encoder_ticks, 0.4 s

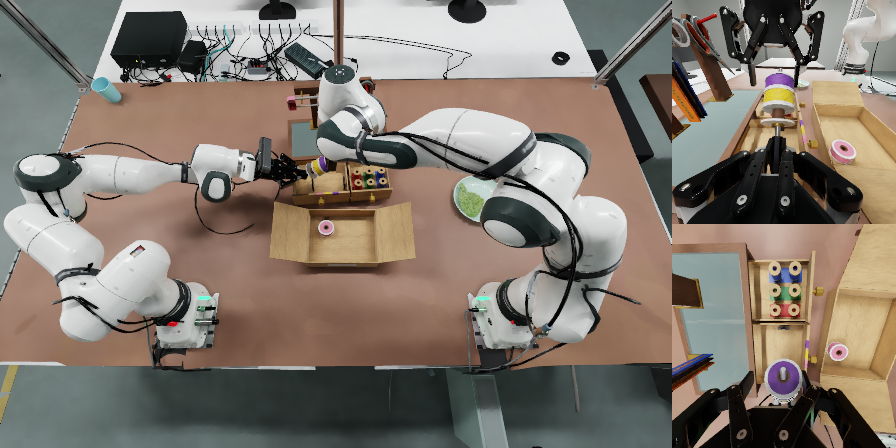R joints 57 31 -9 -87 10 123 130, 448 43 194, 2 10 -99, -100 -9 -3, 78. L joints 54 79 -64 -140 62 178 40, 432 135 127, 7 -90 -43, -100 -7 0, 18. Camera -110 8 1027, 37 1 -93, 0 -100 -1
2702,2397,1946,1057,2158,3444,3529,78,2665,2949,1314,459,2757,4071,2499,18

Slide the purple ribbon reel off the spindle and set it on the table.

2701,2389,1947,1044,2185,3445,3530,78,2664,2949,1314,459,2757,4072,2499,0
